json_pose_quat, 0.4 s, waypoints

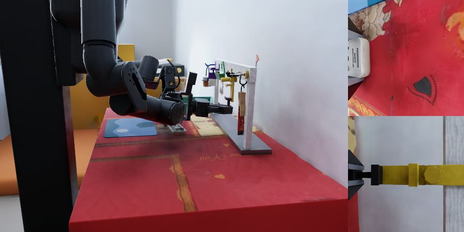R 425 -71 100, 99 -8 -9, -8 -100 0, 14. L 242 67 18, 4 -50 -86, 100 8 0, 53. Camera 73 -1070 334, 15 96 -24, 99 -15 0
{"right": {"position": [0.425, -0.071, 0.100], "rotation": [0.028, 0.738, -0.030, 0.674], "gripper": 0.014}, "left": {"position": [0.242, 0.067, 0.018], "rotation": [0.193, 0.654, 0.709, -0.176], "gripper": 0.053}}

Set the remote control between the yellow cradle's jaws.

{"right": {"rotation": [0.028, 0.738, -0.030, 0.673], "gripper": 0.000}, "left": {"position": [0.242, 0.071, 0.048], "gripper": 0.012}}
